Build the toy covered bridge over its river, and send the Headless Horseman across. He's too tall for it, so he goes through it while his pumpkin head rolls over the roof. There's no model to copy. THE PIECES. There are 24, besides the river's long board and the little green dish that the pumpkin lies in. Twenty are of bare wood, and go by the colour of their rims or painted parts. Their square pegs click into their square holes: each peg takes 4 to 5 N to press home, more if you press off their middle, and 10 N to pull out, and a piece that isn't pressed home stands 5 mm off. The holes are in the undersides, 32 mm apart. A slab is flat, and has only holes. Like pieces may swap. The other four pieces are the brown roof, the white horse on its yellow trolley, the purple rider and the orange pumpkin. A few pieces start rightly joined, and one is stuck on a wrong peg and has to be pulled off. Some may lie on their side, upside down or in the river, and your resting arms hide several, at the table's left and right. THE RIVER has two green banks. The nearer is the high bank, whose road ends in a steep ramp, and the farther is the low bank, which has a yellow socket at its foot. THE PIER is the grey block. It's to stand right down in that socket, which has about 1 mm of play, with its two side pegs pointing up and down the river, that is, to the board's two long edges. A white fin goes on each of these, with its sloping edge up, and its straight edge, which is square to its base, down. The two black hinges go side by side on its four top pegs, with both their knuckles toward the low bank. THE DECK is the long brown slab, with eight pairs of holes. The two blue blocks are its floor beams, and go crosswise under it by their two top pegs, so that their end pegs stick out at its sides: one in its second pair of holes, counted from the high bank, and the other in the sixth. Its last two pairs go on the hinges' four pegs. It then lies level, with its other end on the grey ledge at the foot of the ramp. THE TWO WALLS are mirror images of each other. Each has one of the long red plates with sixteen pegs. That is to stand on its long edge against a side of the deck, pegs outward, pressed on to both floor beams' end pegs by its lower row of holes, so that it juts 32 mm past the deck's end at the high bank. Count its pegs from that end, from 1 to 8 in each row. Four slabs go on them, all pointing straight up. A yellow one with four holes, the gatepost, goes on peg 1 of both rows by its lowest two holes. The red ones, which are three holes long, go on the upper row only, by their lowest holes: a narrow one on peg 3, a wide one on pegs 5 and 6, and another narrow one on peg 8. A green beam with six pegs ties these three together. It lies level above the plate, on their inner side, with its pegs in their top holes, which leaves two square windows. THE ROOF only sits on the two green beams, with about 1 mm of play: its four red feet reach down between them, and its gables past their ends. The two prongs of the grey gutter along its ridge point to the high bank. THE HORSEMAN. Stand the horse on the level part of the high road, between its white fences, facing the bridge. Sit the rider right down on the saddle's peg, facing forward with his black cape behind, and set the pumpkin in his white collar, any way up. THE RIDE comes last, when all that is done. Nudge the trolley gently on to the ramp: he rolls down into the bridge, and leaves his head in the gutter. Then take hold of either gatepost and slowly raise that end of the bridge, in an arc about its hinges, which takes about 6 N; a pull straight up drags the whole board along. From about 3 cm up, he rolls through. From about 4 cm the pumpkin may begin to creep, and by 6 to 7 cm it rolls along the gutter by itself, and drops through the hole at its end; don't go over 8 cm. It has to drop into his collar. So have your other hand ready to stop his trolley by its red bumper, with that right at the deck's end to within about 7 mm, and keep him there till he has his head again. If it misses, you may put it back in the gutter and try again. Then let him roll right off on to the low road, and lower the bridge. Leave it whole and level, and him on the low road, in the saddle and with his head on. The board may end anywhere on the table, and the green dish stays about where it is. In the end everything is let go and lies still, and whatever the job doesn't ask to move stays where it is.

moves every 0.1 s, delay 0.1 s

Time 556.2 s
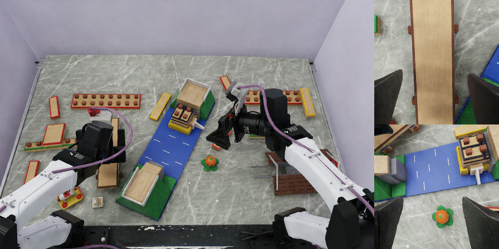C559 R527700362417540538549523584078 L445728357497572570600500504086

L497504503502496500500
L498502503502497499500
L499499503502498499500
L500499502
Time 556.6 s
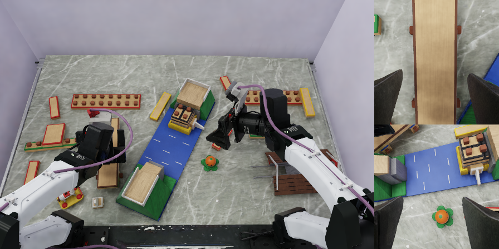C559 R527700362417540538549523584078 L444730357495571570600500507086

hold
hold
hold
hold
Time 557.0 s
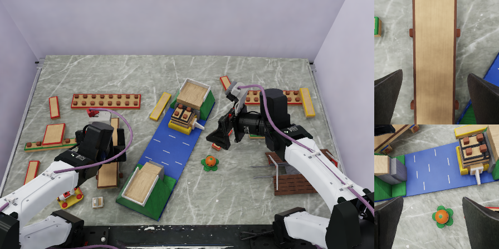C559 R527700362417540538549523584078 L444729358495570571600499508086

L499507501
L499512504
L499511504
L500510505
L502506507
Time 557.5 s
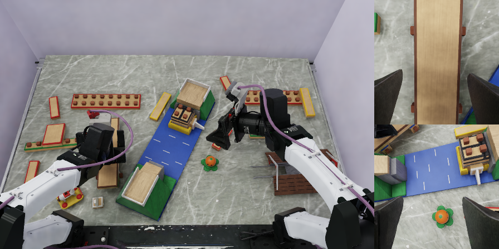C559 R527700362417540538549523584078 L443733358493572569600500509086

L503507507
L503505505
L503504505
L503504506
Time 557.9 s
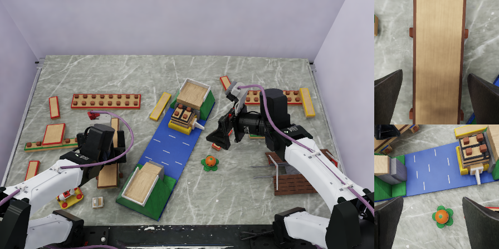C559 R527700362417540538549523584078 L443735359493571570600500510086

L503506505
L503509504
L504505504501503500500
L504501503501503500500
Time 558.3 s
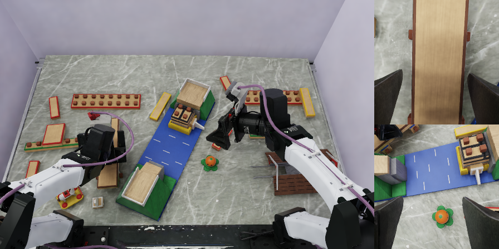C559 R527700362417540538549523584078 L443738360492571570599500511086

L504499503501503499500
L503498502501503500500
L503498501500503500500
L503499500500503500500
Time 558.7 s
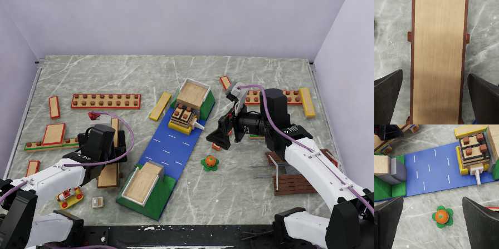C559 R527700362417540538549523584078 L443738361493570571599500511086

L503499500500503500500
L502499500
L502499500
hold
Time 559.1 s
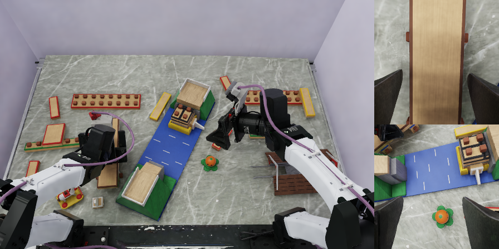C559 R527700362417540538549523584078 L443738361494571570600500509086

hold
hold
L500499501500500500460
L500499501500500500460
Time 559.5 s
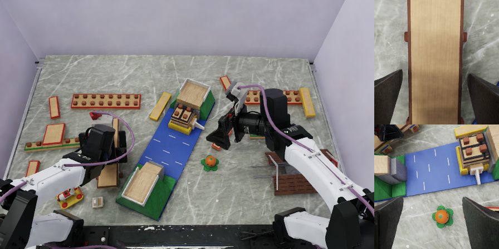C559 R527700362417540538549523584078 L444738361494571570600500508074

L500499501500500500460
L499499500500500500460
L499499501500500500460
L499499500500500500460
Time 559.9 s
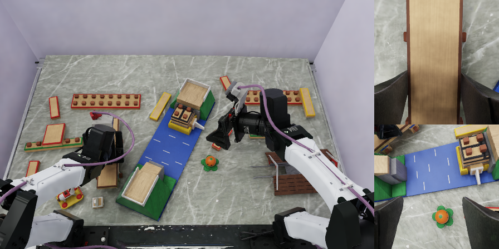C559 R527700362417540538549523584078 L444738361495571570600500507064

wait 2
L500494500
L501489500
L501483500
L502478502
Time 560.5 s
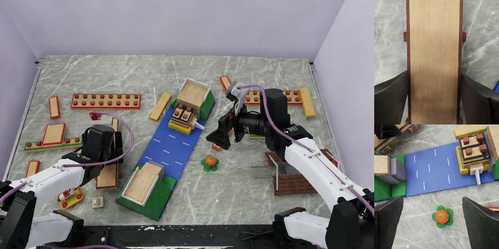C559 R527700362417540538549523584078 L443738359495572569600500507064

L503474505
L504473506503500499490
L503479506503500499490
L503485505
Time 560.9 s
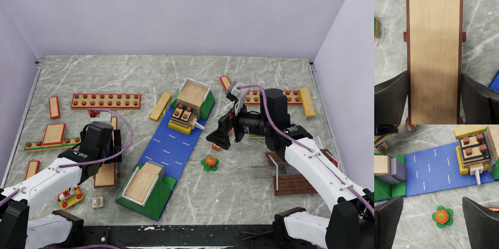C559 R527700362417540538549523584078 L443733359495572569600501507064

L503489506
L504489507
L504488508503500499490
L504488509504499498490
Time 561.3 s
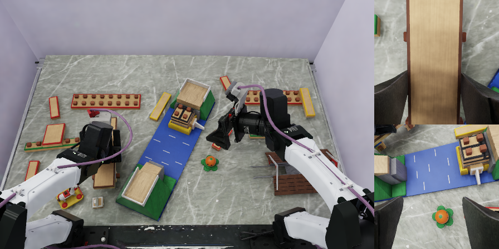C559 R527700362417540538549523584078 L443733358494573568600501507064

L504489508504499498490
L503493506503499499490
L502495504
L500496503
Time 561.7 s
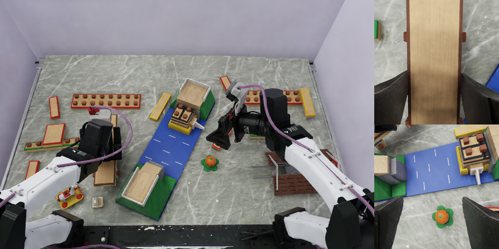C559 R527699362417540538549523584078 L443731360495572570600500507064

L500497503
hold
hold
hold
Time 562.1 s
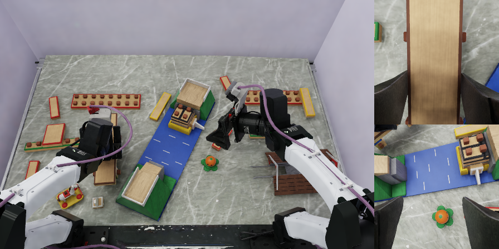C559 R527699362417540538549523584078 L443730360494571570600500508064

hold
hold
hold
hold
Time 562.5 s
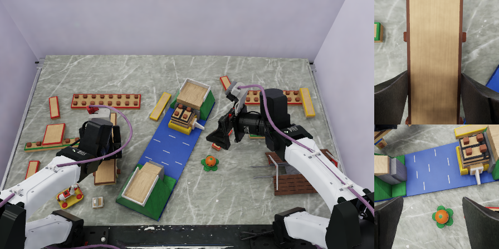C559 R527699362417540538549523584078 L443730361494571570600500509064

hold
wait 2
L501491494496502501490
L501482489493502502490
L508463489493504502490
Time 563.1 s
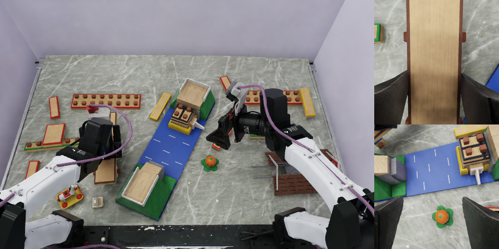C559 R527699362417540538549523584078 L444728361494571570600500509064

L513451489493506502490
L521445491494508502490
L524445493493509502490
L534455496494512501490
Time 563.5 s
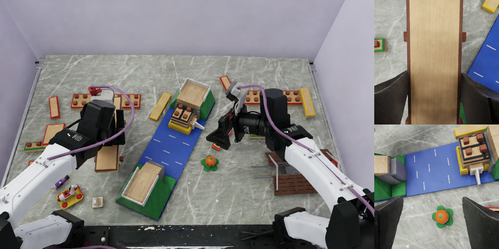C559 R527699362417540538549523584078 L452705364501568574600498501064

L541467500493515501490
L544488501493516501490
L544501501493516501490
L543507502494516501490
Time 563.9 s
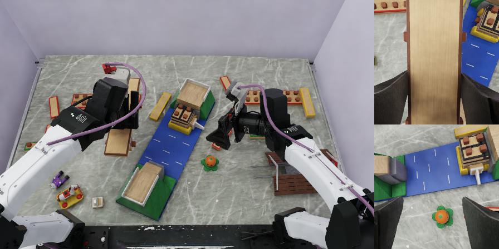C559 R527699362417540538549523584078 L466692368512567573599495488064

L534508501495514501490
L535510504497514500490
L538513506499514499490
L545516509500515498490
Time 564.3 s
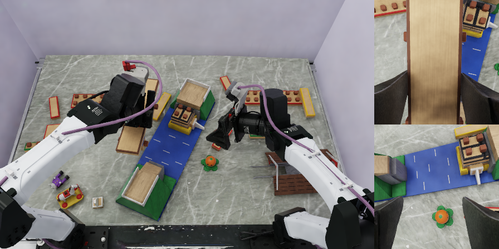C559 R527699362417540538549523584078 L475695370519569570598495479064

L541514508501514498490
L538518508501513498490
L536522508502512498490
L536527508501511499490
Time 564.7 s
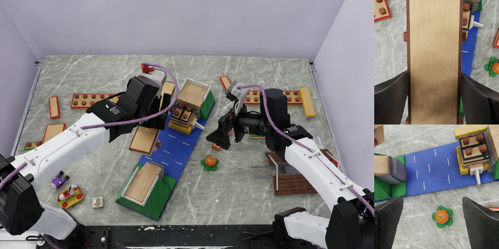C559 R527699362417540538549523584078 L486699373527568568595493469064

L532531506500511500490
L521534500498509501490
L512533497497507502490
L506532494496506503490
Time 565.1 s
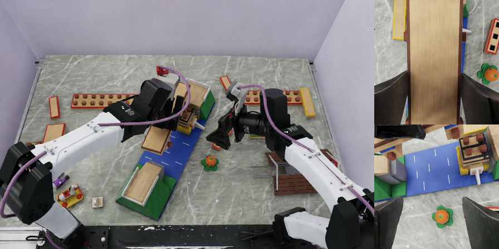C559 R527699362417540538549523584078 L494705376531567568593493464064

L505531493496506503490
L503530492496505504490
L502528491496505504490
L502526491496505504490
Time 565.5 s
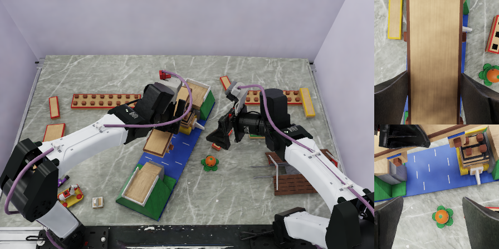C559 R527699362417540538549523584078 L495710375531568566593493463064

L501526492496505503490
L500527492495504504490
L499527492495504504490
L499524492496504504490
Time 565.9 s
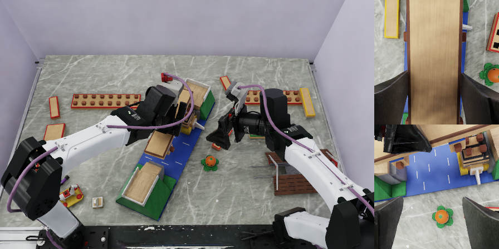C559 R527699362417540538549523584078 L495712375531569566593494463064

L499520491496504503490
L499518491497504503490
L499517492497504503490
L498517492496504503490
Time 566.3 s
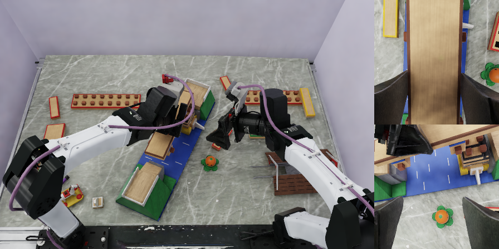C559 R527699362417540538549523584078 L496713375531569566593494463064

L498517492496504503490
L498516492496504503490
L499512494497503502490
L500506497
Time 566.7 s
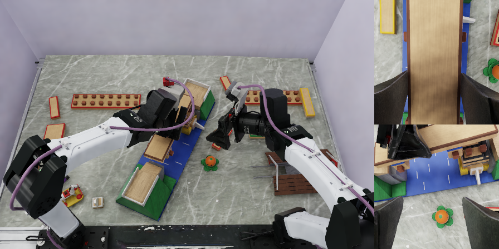C559 R527699362417540538549523584078 L495717373531571563592495460064

hold
hold
hold
hold
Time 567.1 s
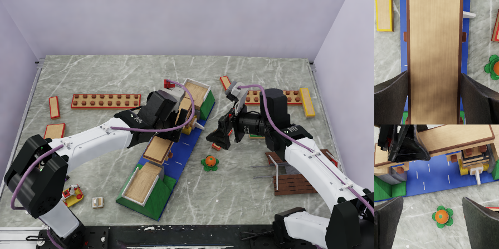C559 R527699362417540538549523584078 L495718373532572562591495459064

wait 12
R497501507506500503500
R495500514512500506500
R494508517515499507500
R495518516514499507500
R494522515513498507500
